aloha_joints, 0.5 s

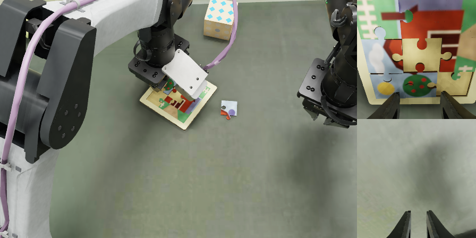R joints 3 86 64 -68 0 32, 248 -214 125, 0 1 -100, -48 -88 0, 14. L joints -26 127 93 -56 0 98, 374 49 21, 0 1 -100, -83 56 1, 38. Camera -18 -13 718, 40 4 -92, 2 -100 -3
[-0.451, 2.216, 1.626, -0.985, -0.006, 1.710, 0.42, 0.060, 1.495, 1.113, -1.193, -0.004, 0.558, 0.16]

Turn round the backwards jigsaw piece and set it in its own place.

[-0.503, 2.125, 1.594, -0.964, -0.008, 1.663, 0.37, 0.060, 1.495, 1.113, -1.193, -0.004, 0.558, 0.15]
